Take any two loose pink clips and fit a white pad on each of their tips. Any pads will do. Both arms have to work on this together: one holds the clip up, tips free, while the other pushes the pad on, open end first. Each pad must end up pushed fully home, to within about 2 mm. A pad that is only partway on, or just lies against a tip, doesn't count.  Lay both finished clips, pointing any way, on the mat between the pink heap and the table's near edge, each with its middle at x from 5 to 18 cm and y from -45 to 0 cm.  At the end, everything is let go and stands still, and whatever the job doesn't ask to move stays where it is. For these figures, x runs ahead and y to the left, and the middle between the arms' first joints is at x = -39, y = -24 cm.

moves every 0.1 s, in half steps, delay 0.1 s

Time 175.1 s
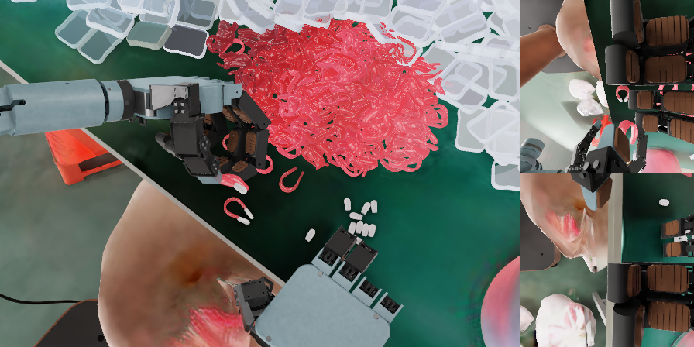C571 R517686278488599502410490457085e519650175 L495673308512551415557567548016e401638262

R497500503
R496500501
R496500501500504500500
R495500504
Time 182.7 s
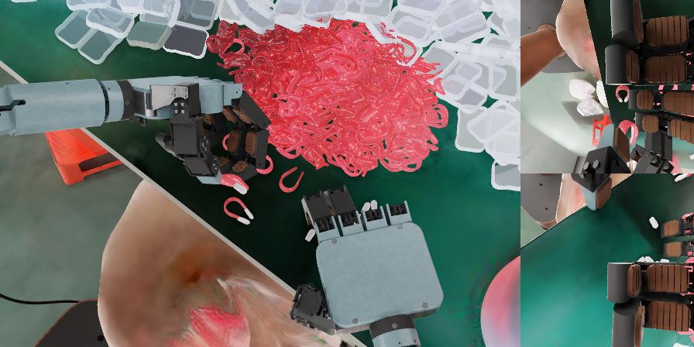C571 R523686285495600493477492403085e559622178 L495673308512551415557567548016e401638262

R506500485
R506500488500498500500
R504500489500496500500
R504500489
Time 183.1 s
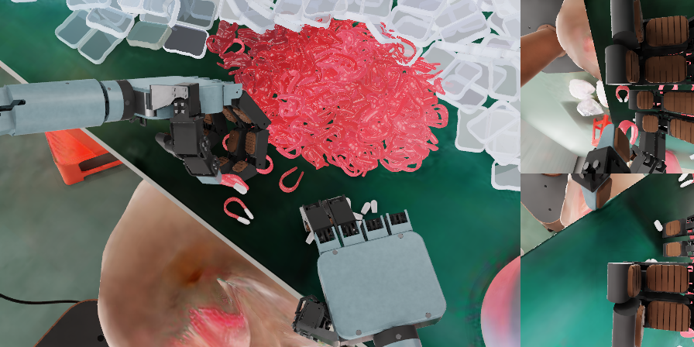C571 R524686282496600493479492403086e560621177 L495673308512551415557567548016e401638262

R504500489
R504500492500496500500
R505500493
R505502493e501504492
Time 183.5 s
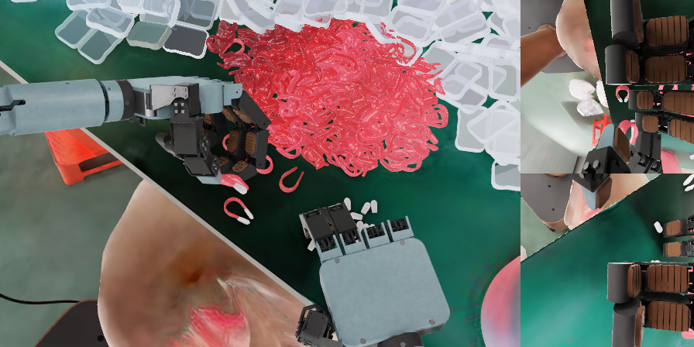C571 R524686280496600492481492402087e561620176 L495673308512551415557567548016e401638262

R505502493500496500500e500506490
R503498495
R506500495
R505500496
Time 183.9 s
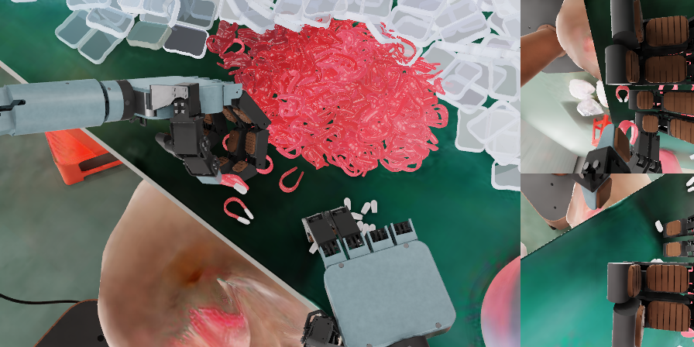C571 R525686279496600492483492402087e562620175 L495673308512551415557567548016e401638262

R502500496500498500500
R502502496
R502502496499498498500
R502500496
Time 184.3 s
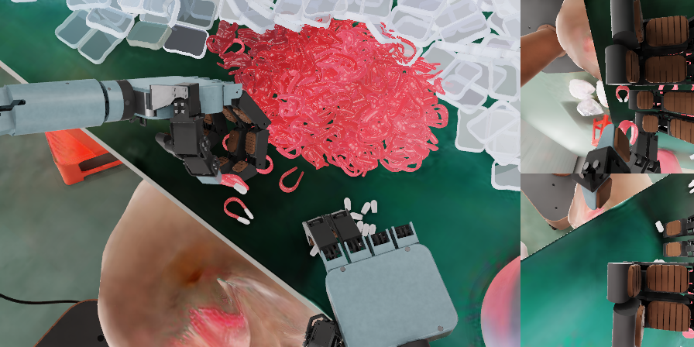C571 R525686278496600492484492402087e562619174 L495673308512551415557567548016e401638262

R503500495500498500500
R503500495
R503500495500496500500
R502500496
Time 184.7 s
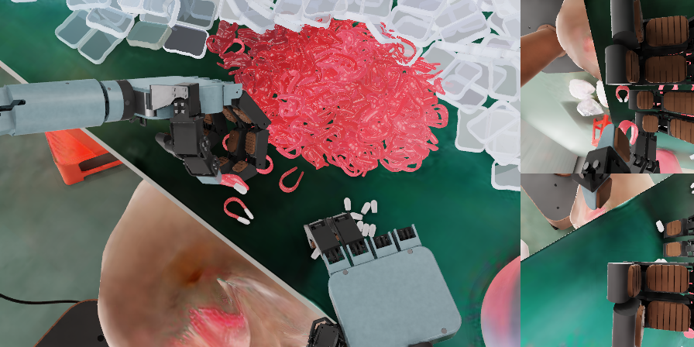C571 R526686277496600492486491401087e563618174 L495673308512551415557567548016e401638262

R503500497e497510490
R503502497e496514488
hold
hold
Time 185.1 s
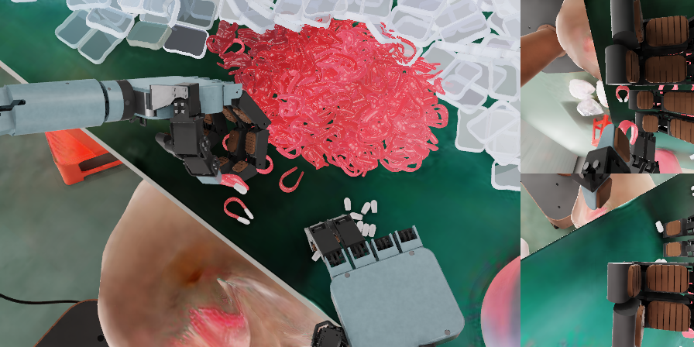C571 R526686277496600492487492401087e563619173 L495673308512551415557567548016e401638262

hold
hold
R503502487
R507502477
R507504477
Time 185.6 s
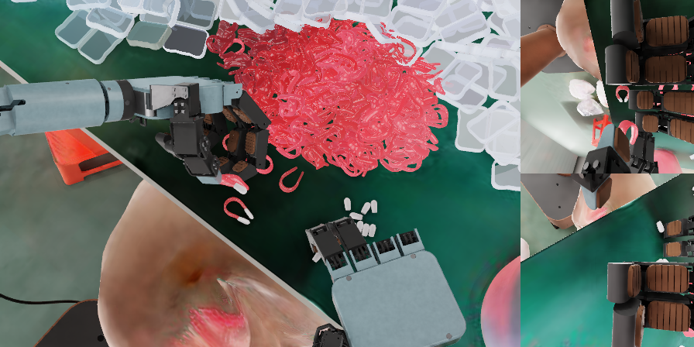C571 R527686276496600492487492401087e563619172 L495673308512551415557567548016e401638262

R505502478
R507500477
R508500478
R506500488
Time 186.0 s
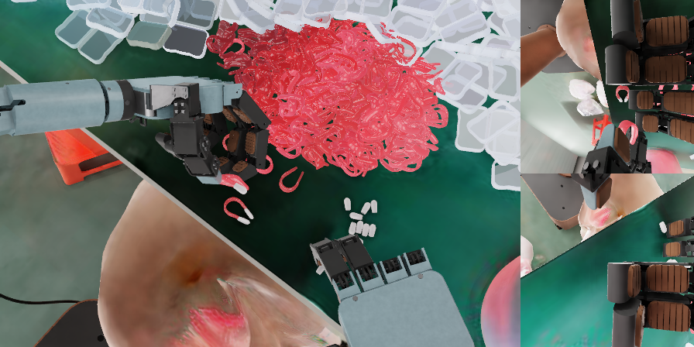C571 R528686271496600492487492401088e565619168 L495673308512551415557567548016e401638262

R502500490
R503500485
R505502483
R506502485
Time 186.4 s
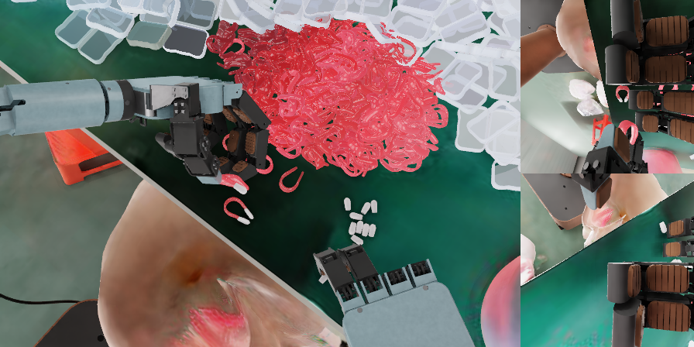C571 R529686268496600492487492401088e565618165 L495673308512551415557567548016e401638262

R504500486e498508481
R502500493e497508487
hold
R498500504
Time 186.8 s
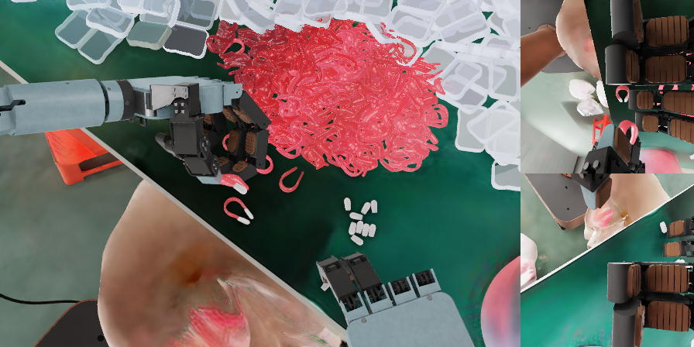C571 R529686266496600492487492401088e565619162 L495673308512551415557567548016e401638262

R496498508
R498498510
R499494506
R500490503
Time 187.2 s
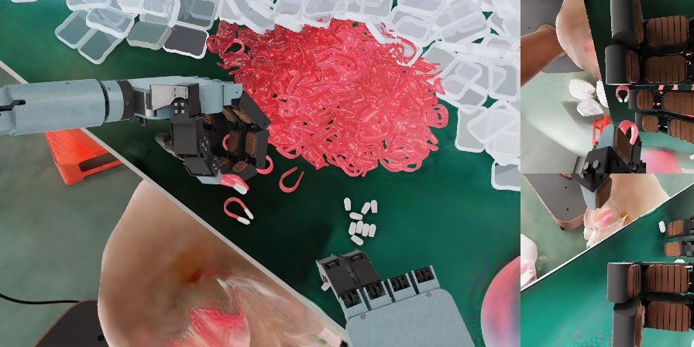C571 R529686267496600492486492401087e565619163 L495673308512551415557567548016e401638262

R500482503
R501474502
R503484500
R503496500
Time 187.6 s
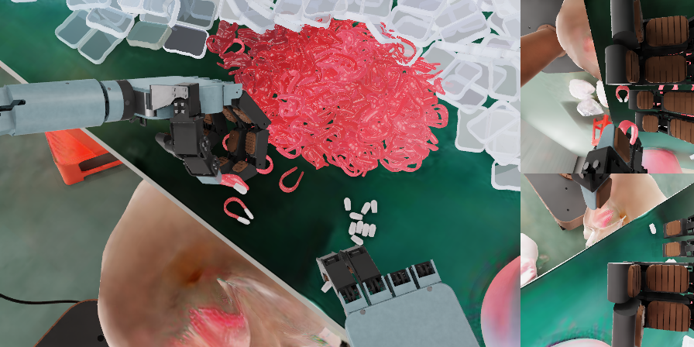C571 R529682268497600492487492401086e566617163 L495673308512551415557567548016e401638262

hold
hold
R499494498500500500460
R500488500500500500460
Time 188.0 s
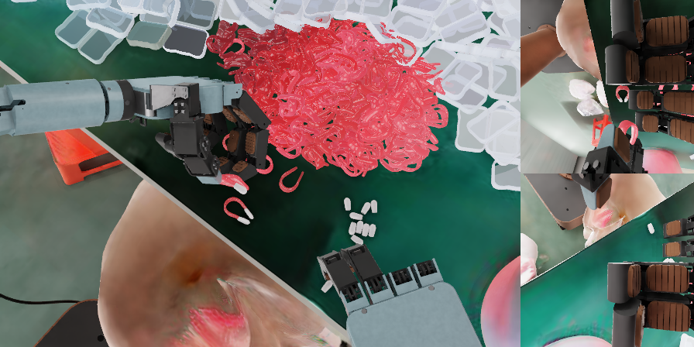C571 R529682267497600492487492401068e566617163 L495673308512551415557567548016e401638262

R500492500500500500479
R500498500500500500485
hold
hold
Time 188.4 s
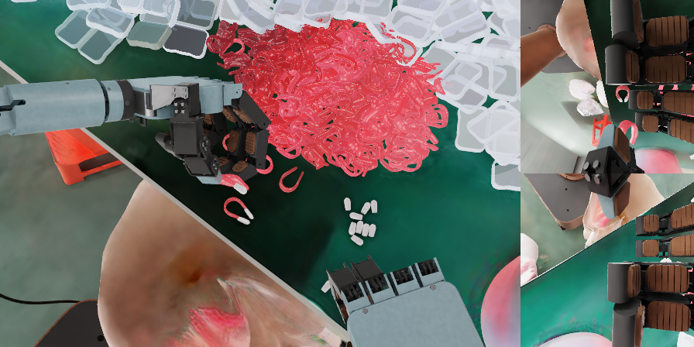C571 R529681268497600492487492401026e567616162 L495673308512551415557567548016e401638262

hold
R497498505503500497500e497506503
R489496522510502497500e487522506
R479496540517504499500e472546510
R476498550521510501500e458562509
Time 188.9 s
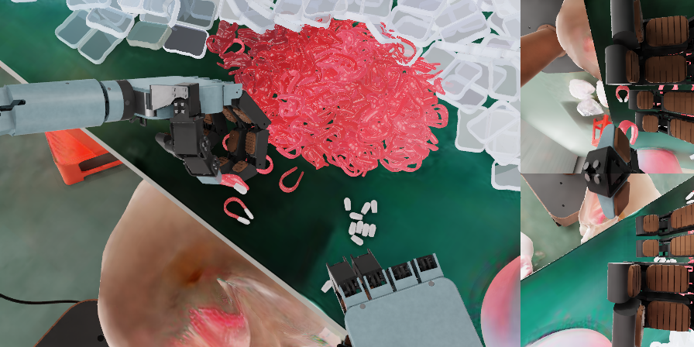C571 R529680271499600497485497401026e565620162 L495673308512551415557567548016e401638262

R482500554524518501500e445574506
R494506543523524502500e438574499
R504520530515528503500e431572494
R513532515508530504500e433562490
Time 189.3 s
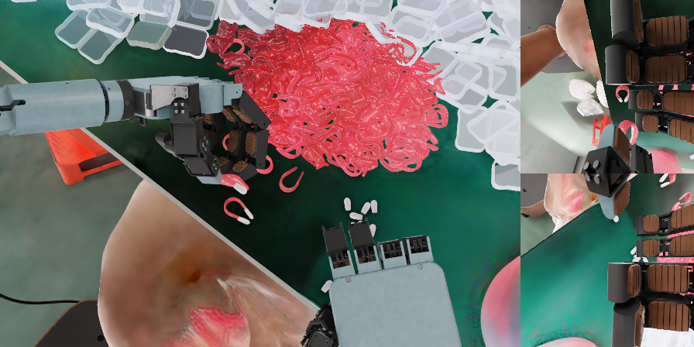C571 R528681281502599514471514405026e554634163 L495673308512551415557567548016e401638262

R511532504504526505500e443546490
R506524498501516504500e465526492
R502510499501506502500e485510497
hold
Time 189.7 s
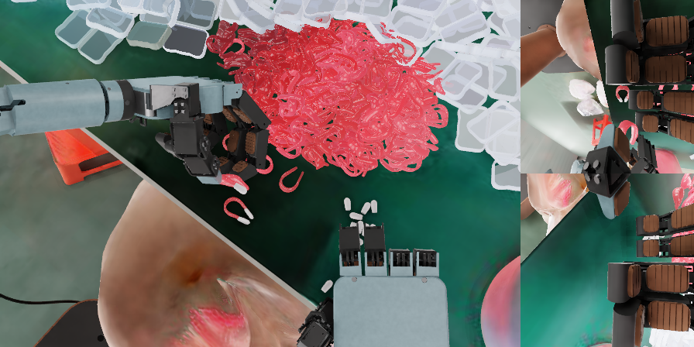C571 R530686282503599517456517412026e544643161 L495673308512551415557567548016e401638262

hold
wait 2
R500502500
R500504500500502500500
R499504498500504500500
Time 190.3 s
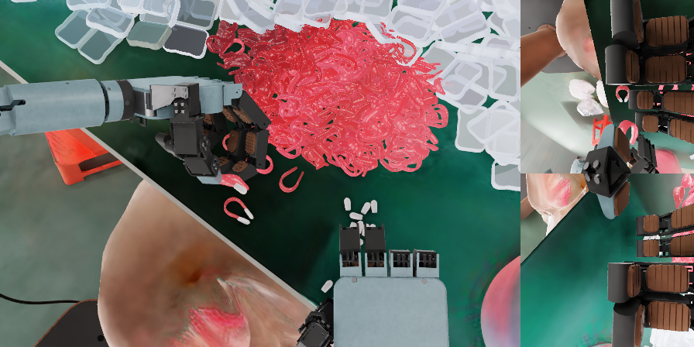C571 R530686282503598517456517412026e543643161 L495673308512551415557567548016e401638262

R499504498
R499506498498504501500
R500506500
R497504500501502502500
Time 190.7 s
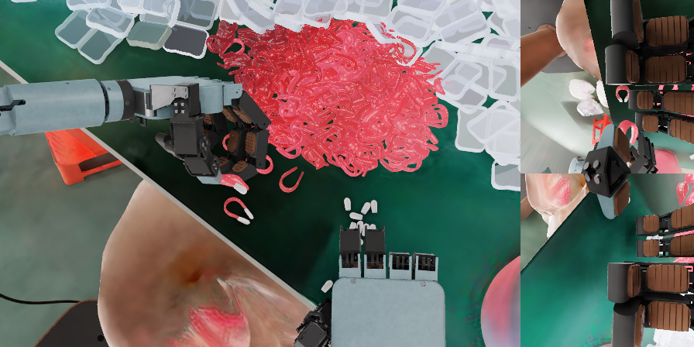C571 R530687282503599517454516413026e541644161 L495673308512551415557567548016e401638262

R497504500501504502500
R499504498
hold
hold
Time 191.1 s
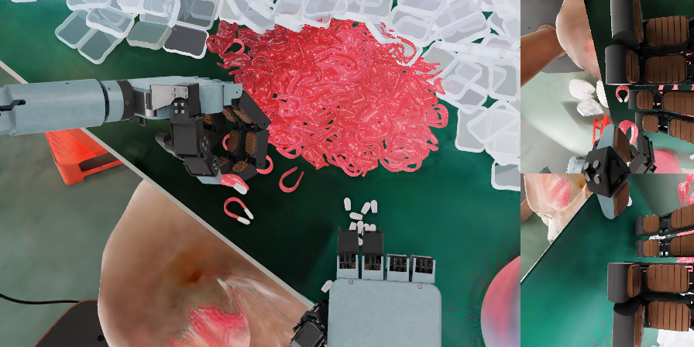C571 R529688282503599517452516414027e540645161 L495673308512551415557567548016e401638262

hold
R498502501
R498502501500498497500
hold
hold
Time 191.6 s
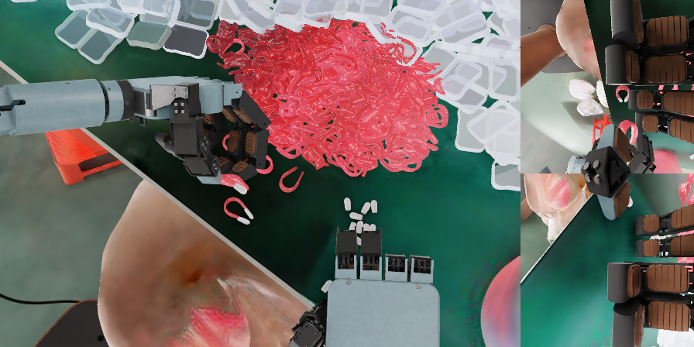C571 R529688282503598517452517414026e540645161 L495673308512551415557567548016e401638262

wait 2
R498500504
R495500507
R495500504500506500500
R497502500498510501500
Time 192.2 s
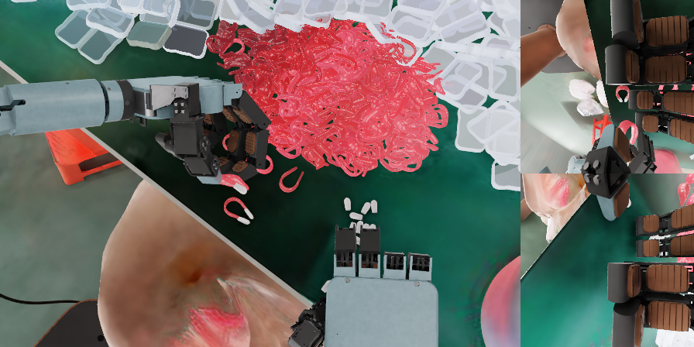C571 R529688282504598517452517414026e539646161 L495673308512551415557567548016e401638262

R493502501500510503500
R493502501501510502500
R494500502501510502500
R496498501501512502500
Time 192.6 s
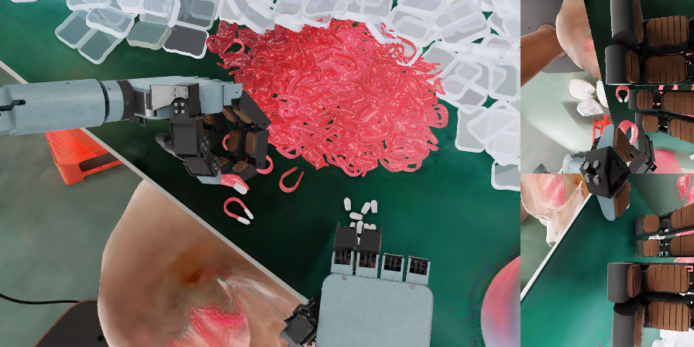C571 R529688283505598517445517418026e533649161 L495673308512551415557567548016e401638262

R496498501501512502500
R494502502500510503500
R494500502498514501500
R493500504500520500500
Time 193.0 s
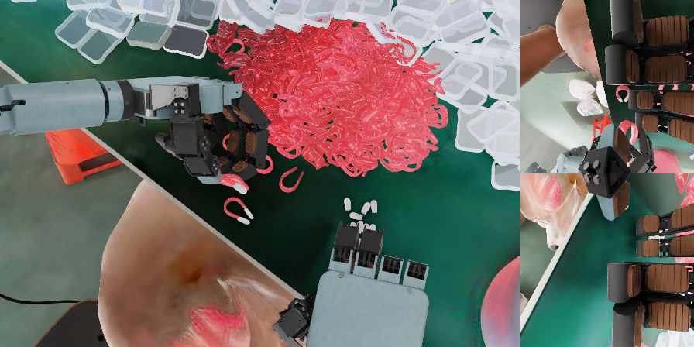C571 R528688283507598516438517424026e526651161 L495673308512551415557567548016e401638262

R491500505501522502500
R491500505500520503500
R491500505500520503500
R493500504501522502500
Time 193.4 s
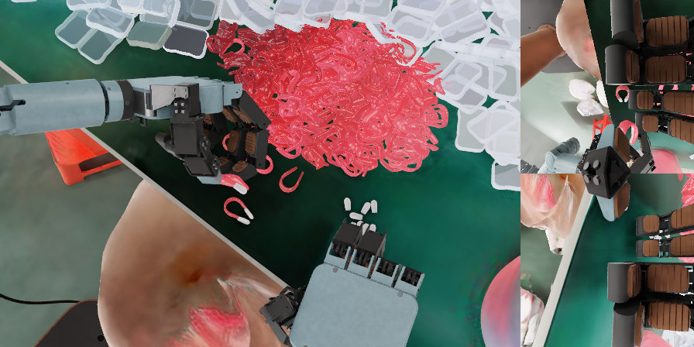C571 R528688283509598514426517434026e515654163 L495673308512551415557567548016e401638262

R493500504501522502500
R491500505501520502500
R492498506501520502500
R495498507500522500500
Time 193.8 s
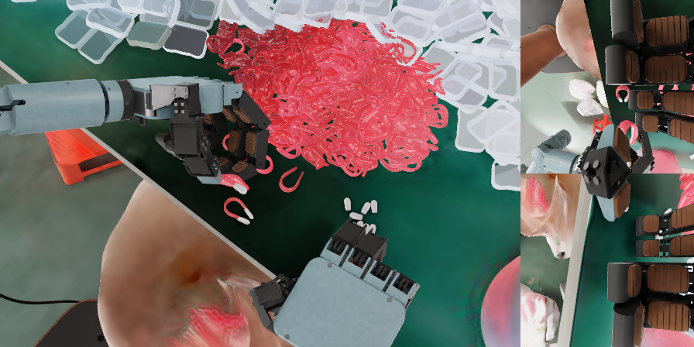C571 R527688284512598513416517448026e504654168 L495673308512551415557567548016e401638262

R494500505501522502500
R494500505501520502500
R495498507500520500500
R496498508500520500500
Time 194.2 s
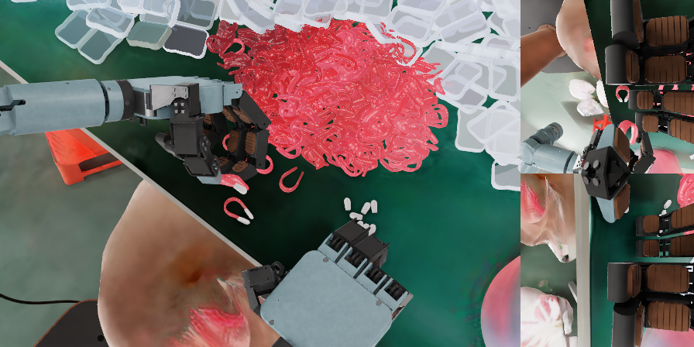C571 R526689284513598512409517463025e496651176 L495673308512551415557567548016e401638262

R497500505500516500500
R497498505500512500500
R498498504500510500500
R498498504500510500500
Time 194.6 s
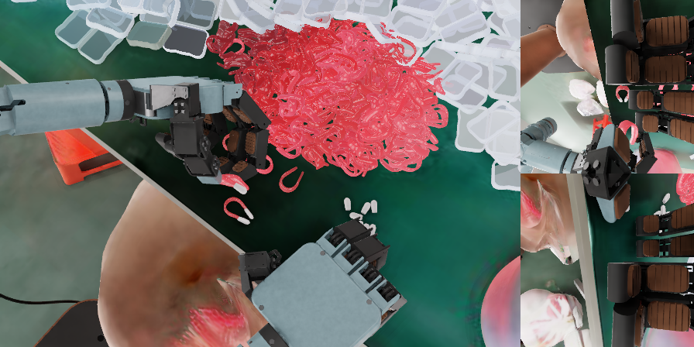C571 R526689285515598510405517473025e492647184 L495673308512551415557567548016e401638262

R498500507
R494496512500496500500
R499498511
R499498511503496500500
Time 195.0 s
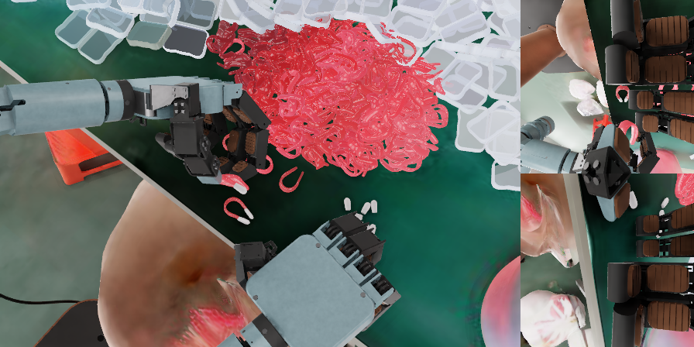C571 R524688287514599509404516475026e491645188 L495673308512551415557567548016e401638262

R499498506
hold
R500498497
R498496494
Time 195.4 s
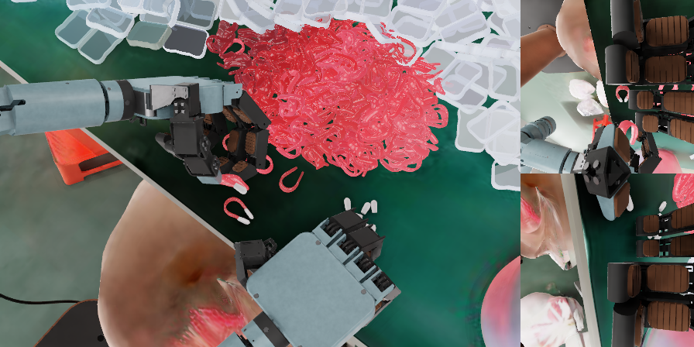C571 R525688288514599510405516474026e491645188 L495673308512551415557567548016e401638262

R498498494e512502496
R500494497e514502499
R500488500
R500482500
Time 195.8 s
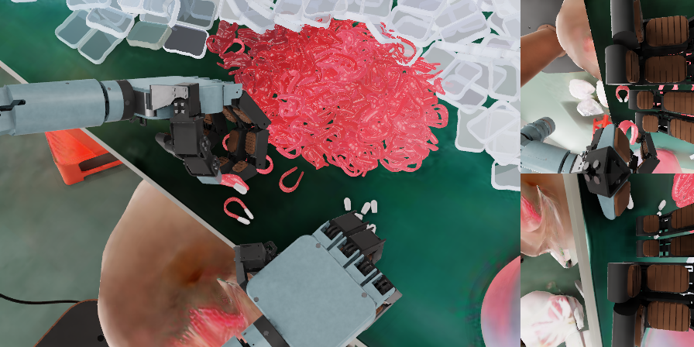C571 R525687287514599510405516474026e493646186 L495673308512551415557567548016e401638262

R500480500
R500488500
R500496500
hold
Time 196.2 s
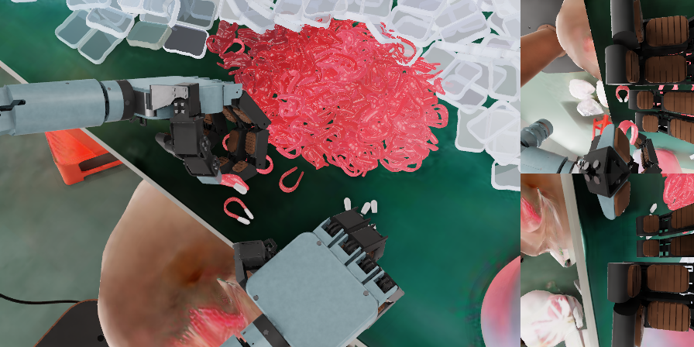C571 R525684287514598510405516474026e493647185 L495673308512551415557567548016e401638262

hold
R501492507502498499500e504500502
R505474525509490495500e518502503
R508452545518480490500e537502504
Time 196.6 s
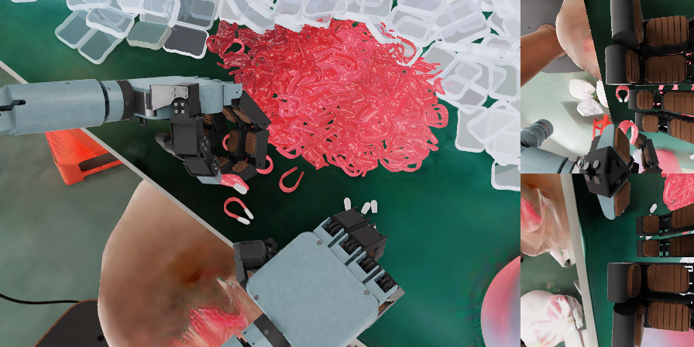C571 R525683288514598512405517472027e495647185 L495673308512551415557567548016e401638262

R507432559524472485500e555502504
R499420565527462483500e568500504
R485420561525454480500e579496502
R473428553521448478500e591490501
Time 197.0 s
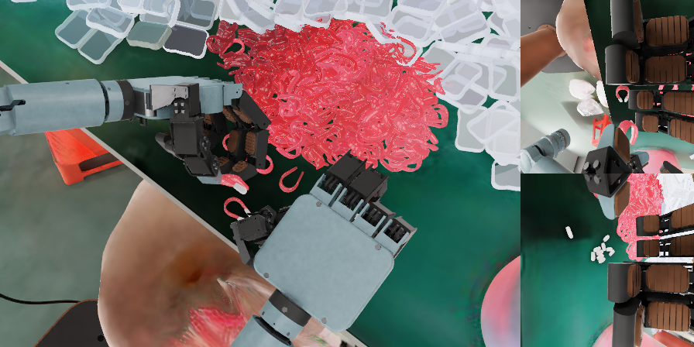C571 R524668301517592534417532455027e507647186 L495673308512551415557567548016e401638262

R463448538512444480500e597484498
R460478517502444480500e599476494
R462506498494444479500e597470493
R474532480484450480500e594464488
